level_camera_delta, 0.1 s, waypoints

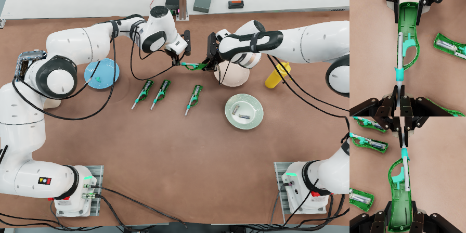R 138 969 617, -53 85 4, 8 0 100, 37. L -4 957 629, 20 98 0, 1 0 -100, 8. Camera 1050, -2 95 32, 100 2 0

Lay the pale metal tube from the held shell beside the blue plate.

R500500500499500501463 L477480496500500501492
